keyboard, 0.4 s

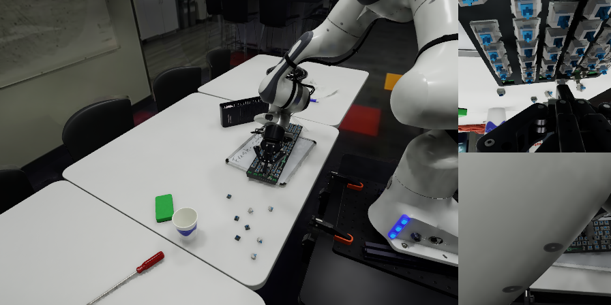R 121 633 723, -27 67 -69, 90 -7 -43, 2. Camera 689, -1 60 80, 100 2 0

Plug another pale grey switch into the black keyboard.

> a3 x2
